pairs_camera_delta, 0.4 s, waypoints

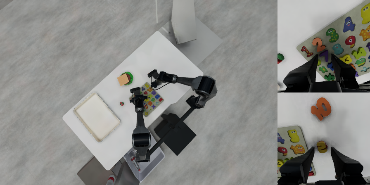R 164 -80 933, 2 13 99, 84 -54 5, 47. L -3 62 921, -2 9 100, 97 -25 4, 38. Camera 943, 0 -12 -99

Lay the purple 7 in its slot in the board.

R: position x=-1 y=+0 z=+1 rotation rx=+0.5 ry=-0.4 rz=+0.1 grip=-1 | L: position x=+5 y=-1 z=+1 grip=-10
